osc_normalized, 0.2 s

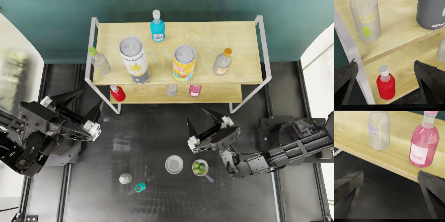R 54 -94 226, 84 49 -21, 51 -86 1, 60. L 65 208 383, 85 -43 -29, -46 -89 -4, 59. Camera -117 -4 894, 27 2 -96, 0 -100 -2

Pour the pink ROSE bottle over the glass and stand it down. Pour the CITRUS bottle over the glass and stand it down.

[0.079, -0.044, 0.009, 0.008, -0.017, -0.080, -0.81, 0.072, 0.007, 0.056, 0.007, 0.024, 0.075, -0.75]
